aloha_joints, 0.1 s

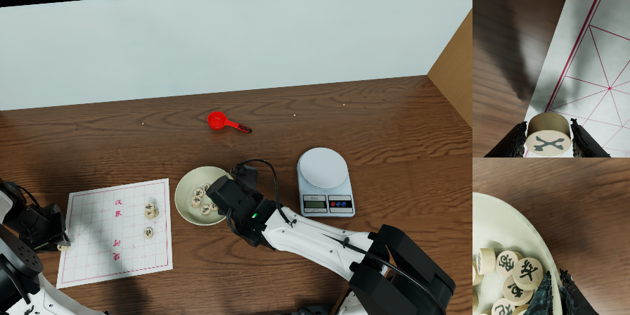R joints 46 92 50 -12 24 50, 322 -28 100, 66 9 -74, -14 -96 -24, 8. L joints 38 118 79 -61 -2 18, 255 459 31, -15 -7 -99, 35 -94 1, 25. Camera 23 -15 813, 50 -3 -87, -10 -99 -2
[0.663, 2.053, 1.380, -1.065, -0.028, 0.315, 0.27, 0.804, 1.606, 0.871, -0.217, 0.418, 0.872, 0.08]

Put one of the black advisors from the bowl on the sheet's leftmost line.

[0.664, 2.070, 1.379, -1.054, -0.027, 0.316, 0.24, 0.804, 1.606, 0.871, -0.217, 0.418, 0.872, 0.00]
